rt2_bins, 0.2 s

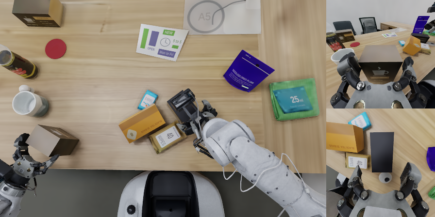R 420 -74 112, 40 30 -86, 60 -80 0, 113. L 317 423 141, 87 -50 0, -50 -87 0, 119. Camera 314 -8 866, 17 4 -98, 1 -100 -4

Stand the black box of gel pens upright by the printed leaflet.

0 128 128 128 128 128 128 17 129 128 129 128 127 128 0
